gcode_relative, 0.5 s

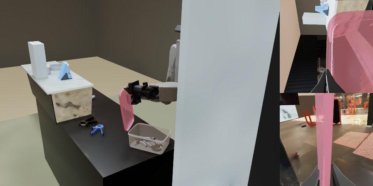R 599 11 304, 71 70 1, 70 -70 -15, 17. L 666 72 439, 28 -95 -12, -8 10 -99, 1. Base. Head 0 55. Camera 1363 1347 937, -50 -80 -34, -85 53 0

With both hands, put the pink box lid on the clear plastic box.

T1 G91 G1 X-1.1 Y0.1 Z0.0 A-1.6 B-1.1 C0.0 S0.0
T2 G91 G1 X-4.2 Y4.4 Z-1.8 A-1.4 B-1.0 C-0.1 S0.0
